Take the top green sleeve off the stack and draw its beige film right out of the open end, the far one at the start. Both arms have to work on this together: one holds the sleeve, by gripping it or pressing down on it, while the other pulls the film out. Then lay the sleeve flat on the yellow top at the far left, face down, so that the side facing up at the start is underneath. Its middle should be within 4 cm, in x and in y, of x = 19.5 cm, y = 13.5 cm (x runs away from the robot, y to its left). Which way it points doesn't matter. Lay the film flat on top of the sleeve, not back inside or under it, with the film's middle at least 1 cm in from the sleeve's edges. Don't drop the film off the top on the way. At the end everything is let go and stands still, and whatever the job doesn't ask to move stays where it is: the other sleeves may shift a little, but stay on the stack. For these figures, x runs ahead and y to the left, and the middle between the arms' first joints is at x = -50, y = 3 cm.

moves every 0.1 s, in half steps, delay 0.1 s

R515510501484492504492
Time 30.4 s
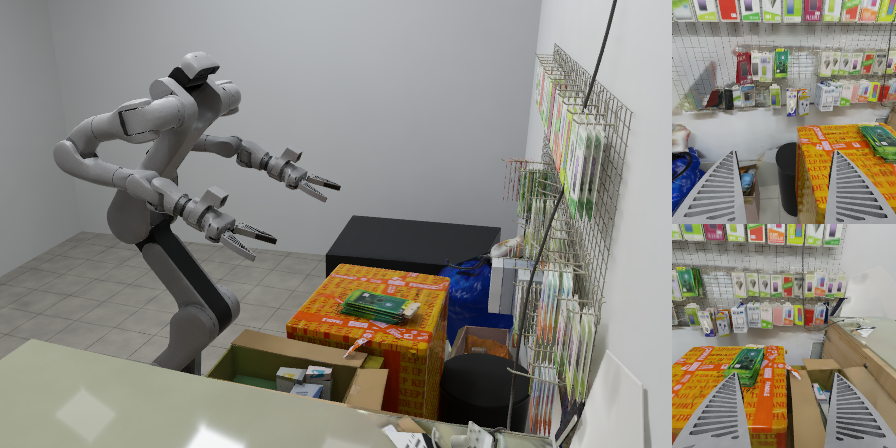C520 R452663640588535468466499406119e308614716 L497660764588535468465503407119e343611821

R531518504470482506492
R550528508457472509486
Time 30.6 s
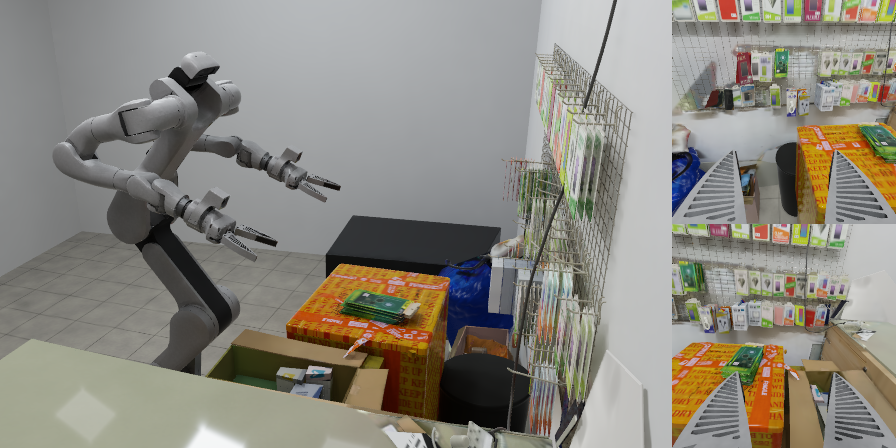C520 R454664640588535469469492405113e308616713 L497660764588535468465503407119e343611821

R562532507445464511491
R567534510440462511486
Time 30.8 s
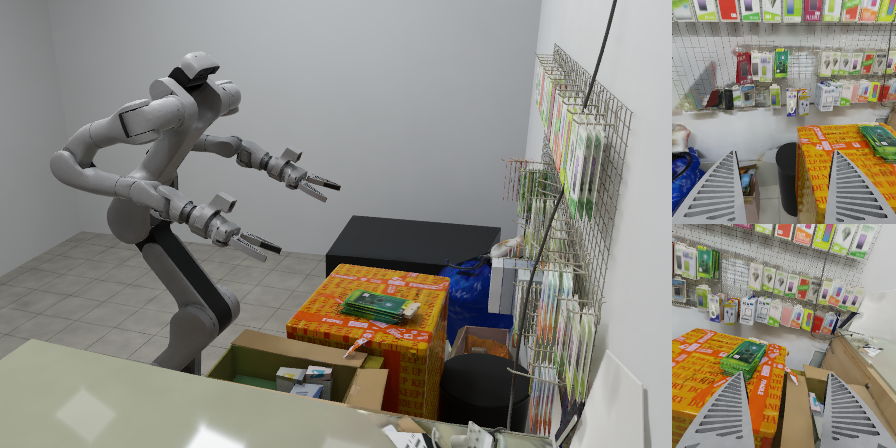C520 R459667641590534472480475405103e308622706 L497660764588535468465503407119e343611821

R567534510440462511491
R566536512439460509486
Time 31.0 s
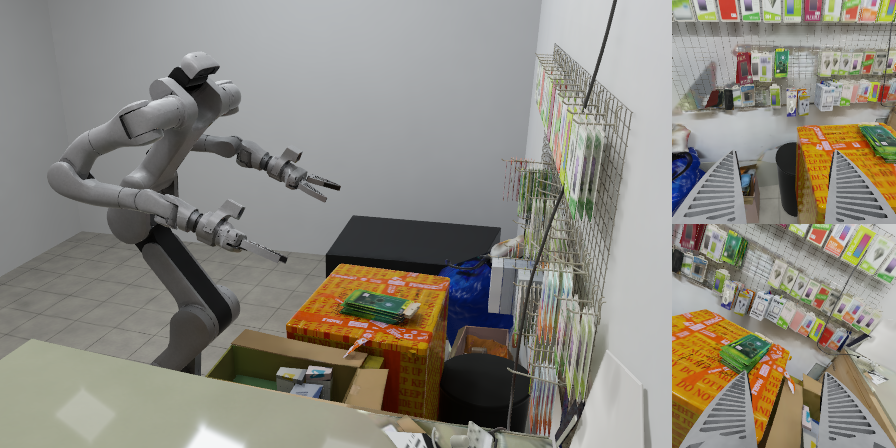C520 R465671641592532477493454411093e309628695 L497660764588535468465503407119e343611821

R565536515441458506491
R560540514442456504486
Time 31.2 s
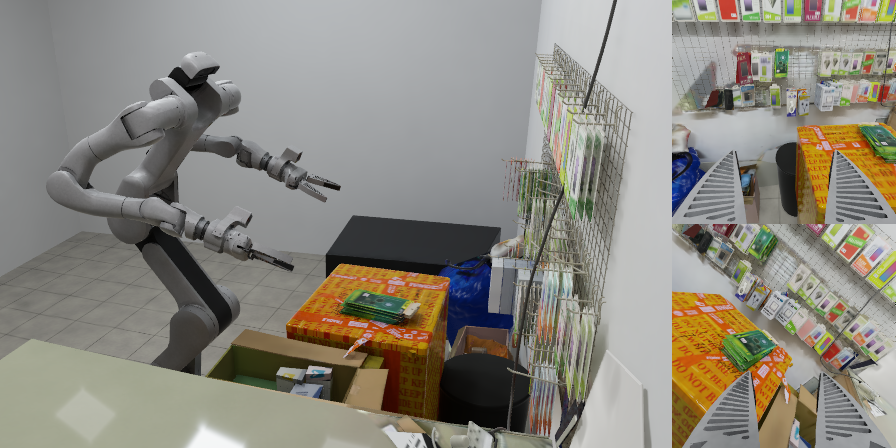C520 R471675642594531483507437423084e311633685 L497660764588535468465503407119e343611821

R558540513443456501491
R555540510444454499487
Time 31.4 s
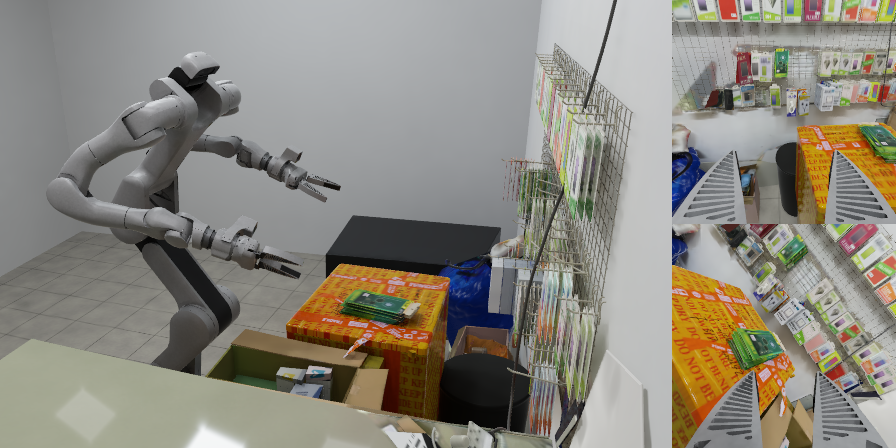C520 R475678644595530489516426435076e313635677 L497660764588535468465503407119e343611821

R553540511444452497492
R551540512445452494486
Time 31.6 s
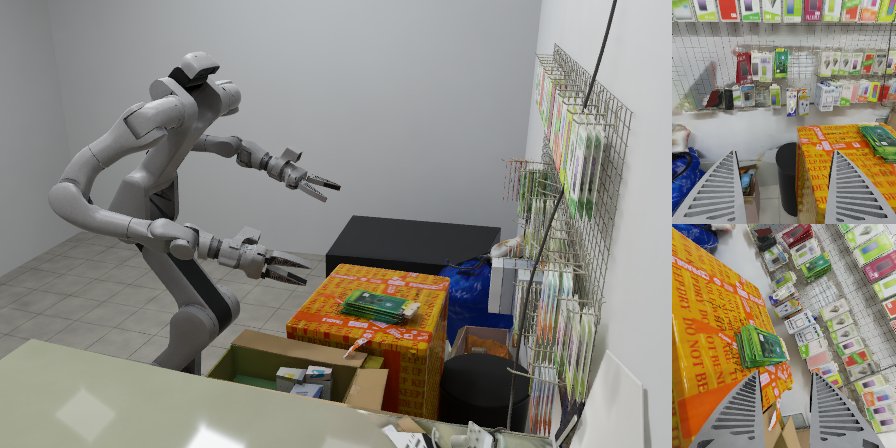C520 R482683645596528501526413459065e319638663 L497660764588535468465503407119e343611821

R550542514445452494491
R541534509454460495486
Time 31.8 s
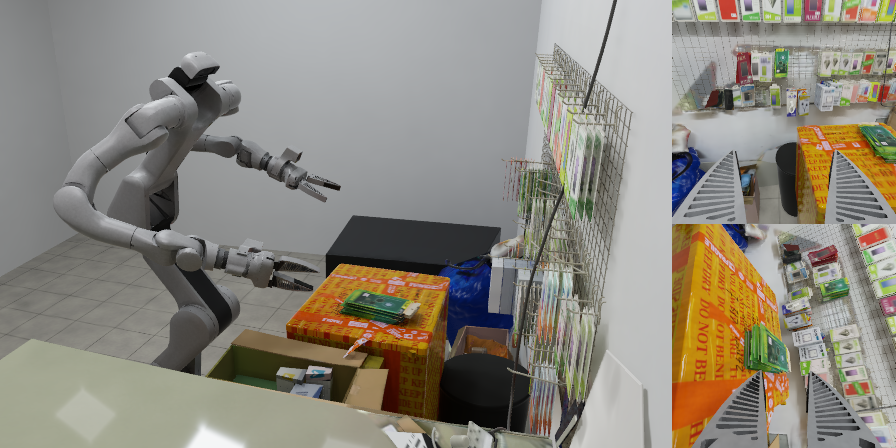C520 R486688647595528512530406481055e325639653 L497660764588535468465503407119e343611821

R537524502463468496491
R521512499480484499500
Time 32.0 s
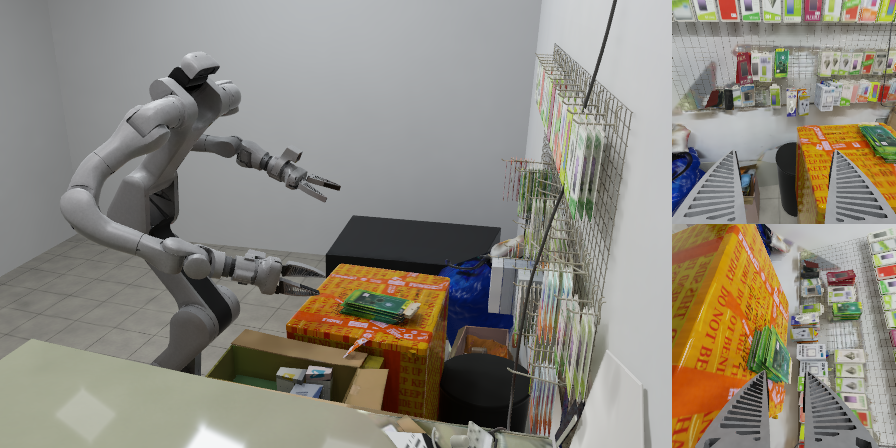C520 R490692648594529520530404500046e331639646 L497660764588535468465503407119e343611821

R511500496494496500500
hold
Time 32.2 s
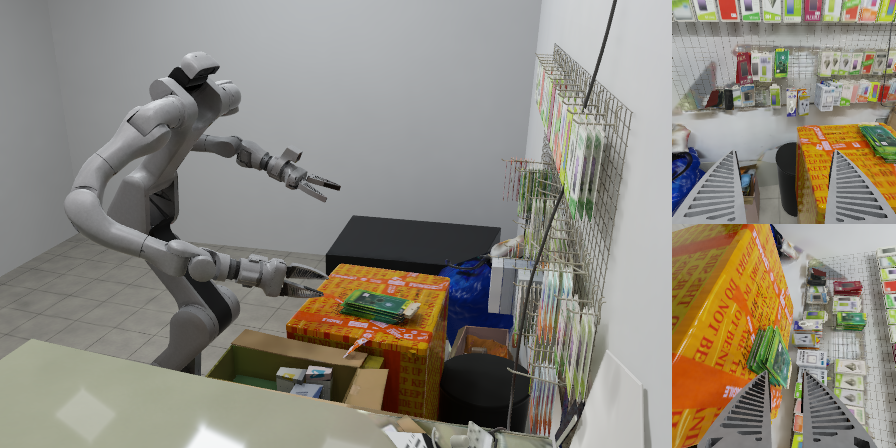C520 R492692648593530523529405506043e333640643 L497660764588535468465503407119e343611821

hold
hold
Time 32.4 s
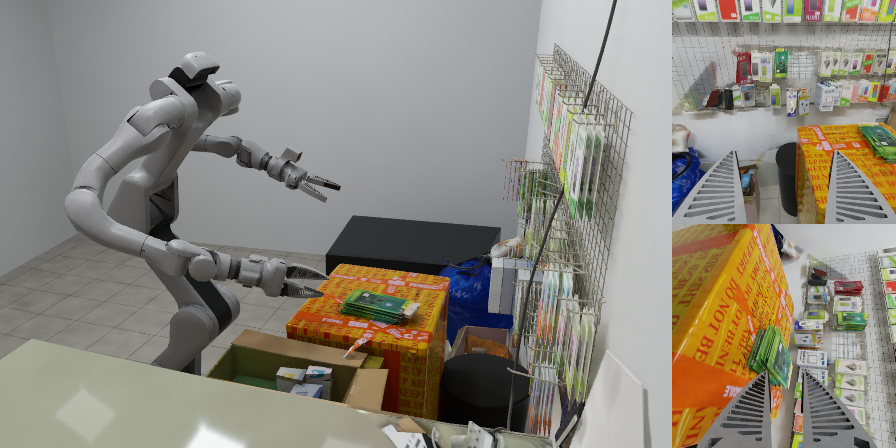C520 R492692648593530523529405507043e334640643 L497660764588535468465503407119e343611821

hold
R518520496493496487500
R536540489487492475500
R555542480484492474500
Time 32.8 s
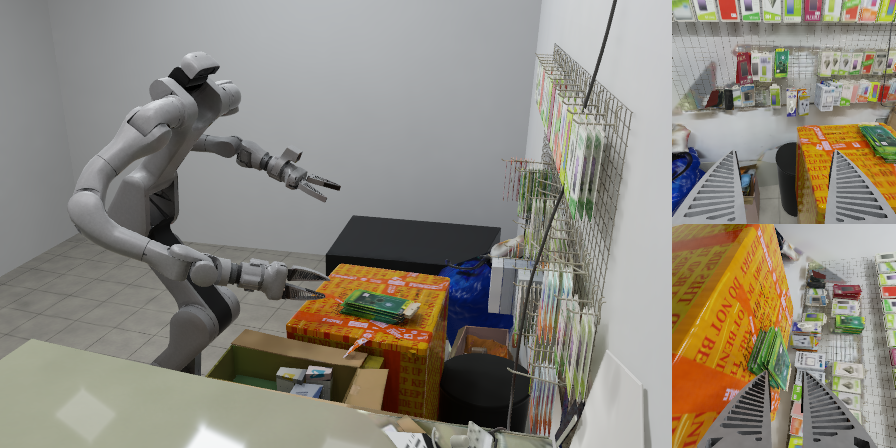C520 R493696648594525524524403510043e337642644 L497660764588535468465503407119e343611821

R565530481484494474500
R559510494492498484500
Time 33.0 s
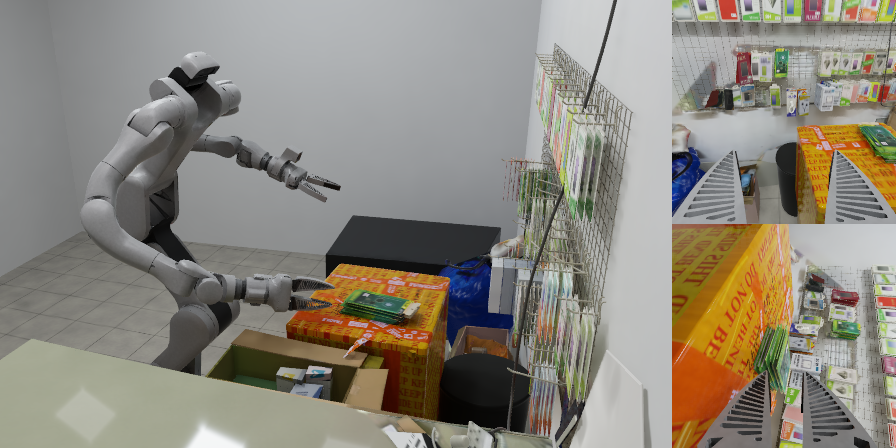C520 R498701648595519526515402516043e344647645 L497660764588535468465503407119e343611821

R547496502498502494500
R530494506
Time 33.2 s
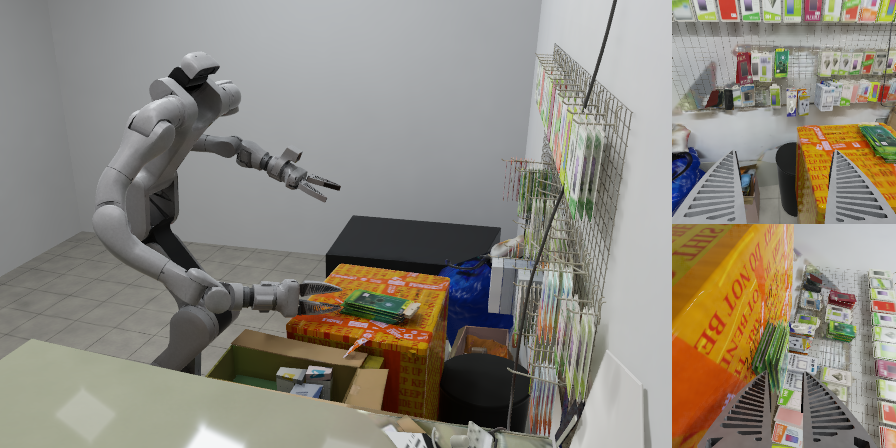C520 R503701648595515526510402518043e350650646 L497660764588535468465503407119e343611821

R519500506
R511500502
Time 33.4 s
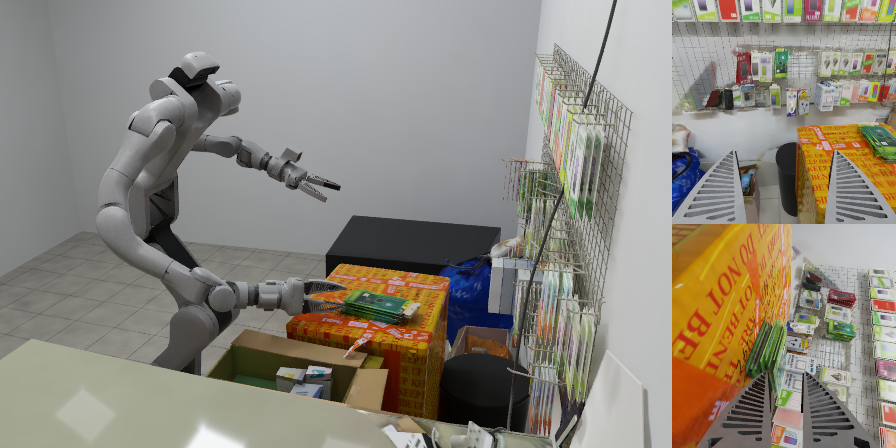C520 R506701649595514526510402518043e352651647 L497660764588535468465503407119e343611821

R506502500
R504504499500500500460
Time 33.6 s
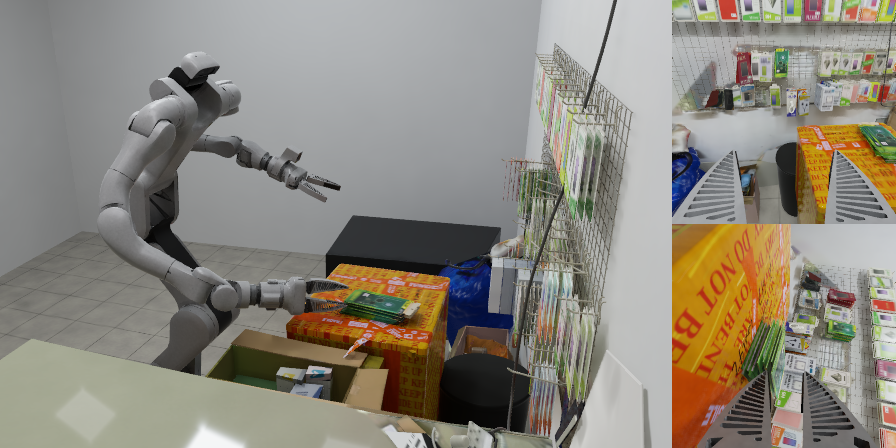C520 R507700649596514526510402518043e352651647 L497660764588535468465503407119e343611821

R502504499500500500460
R499502498500500500477
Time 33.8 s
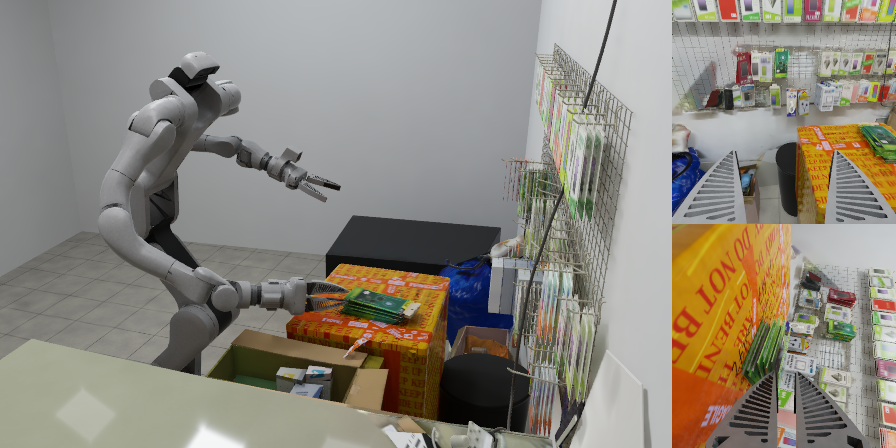C520 R507701649596514526510402518014e353651647 L497660764588535468465503407119e343611821

hold
hold
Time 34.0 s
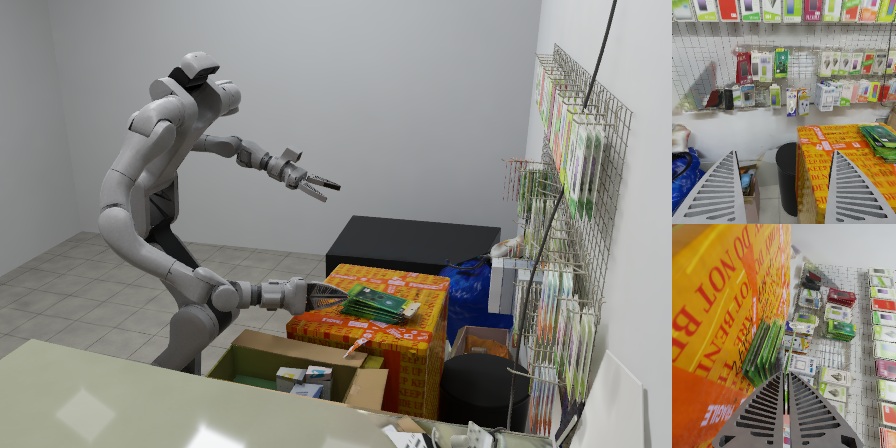C520 R507701649596514526510402518004e353651647 L497660764588535468465503407119e343611821

hold
R488504491
R479502484
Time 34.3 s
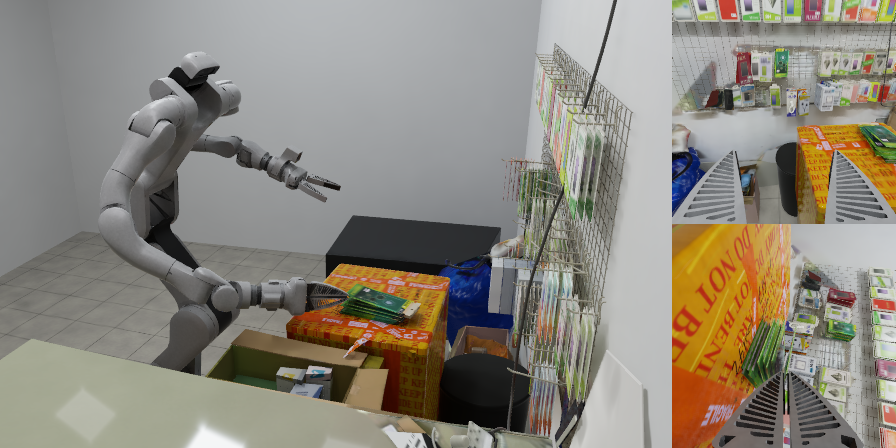C520 R507701649596514526509402518004e353651647 L497660764588535468465503407119e343611821

R477504478
R479504482
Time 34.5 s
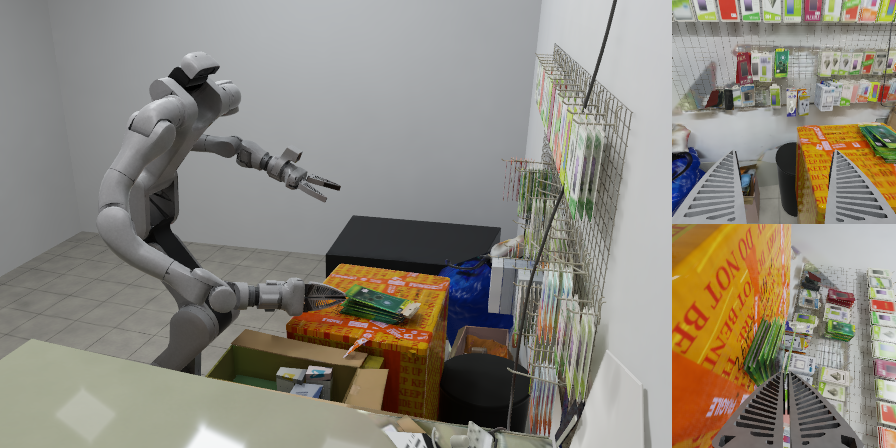C520 R506700648596514526509402518004e352651646 L497660764588535468465503407119e343611821

R487504488501502502540
R494504494500502500540
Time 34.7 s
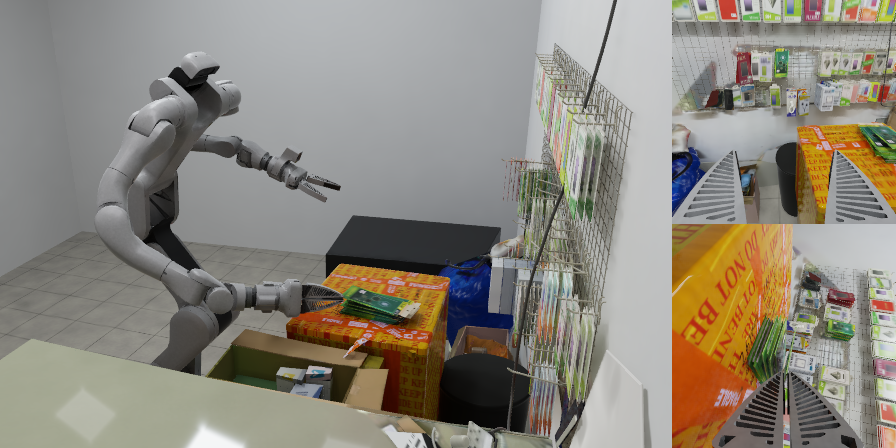C520 R504701646595514526510402519010e351650646 L497660764588535468465503407119e343611821

R497500497500500500529
R499498496500500500506
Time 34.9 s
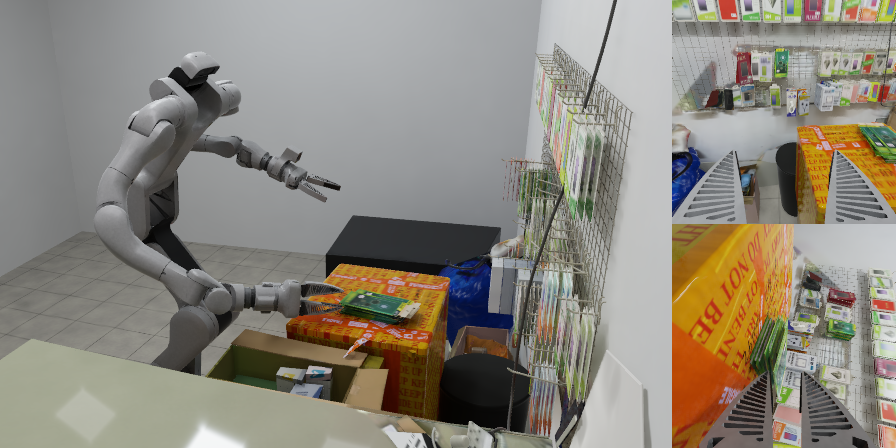C520 R503701646595514526510402519038e351650646 L497660764588535468465503407119e343611821

hold
hold
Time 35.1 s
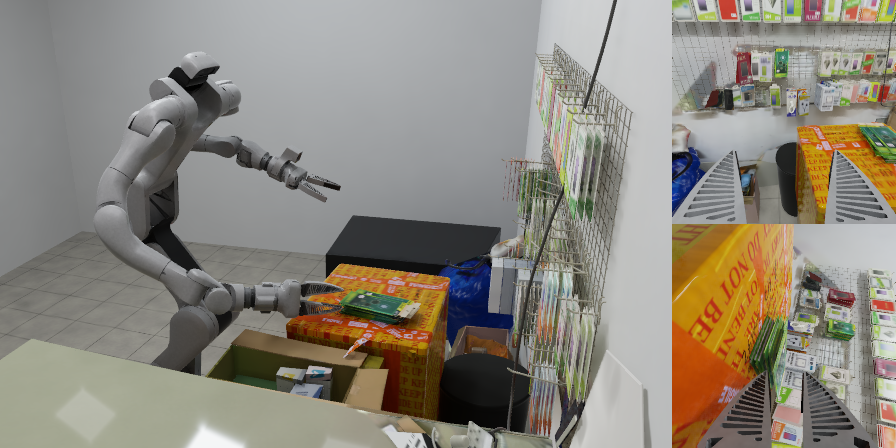C520 R503701645595514526509402519043e351650645 L497660764588535468465503407119e343611821

hold
R508500506
R519502512
R522498515
